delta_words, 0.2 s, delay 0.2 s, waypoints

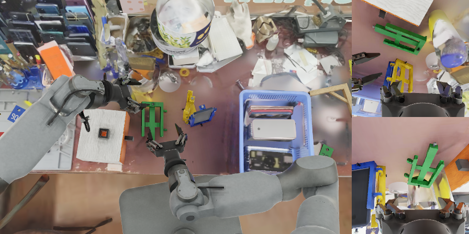R -43 1106 245, -23 54 81, -97 -10 -21, 88. L -103 1035 337, 56 79 23, -37 0 93, 76. Camera 1228, 0 97 25, 100 0 0

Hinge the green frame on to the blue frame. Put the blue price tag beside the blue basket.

R left 22 down 15 away 21 tipnear 4 cw 4 tipleft 3 open 1 L left 22 down 2 near 3 ccw 6 close 1
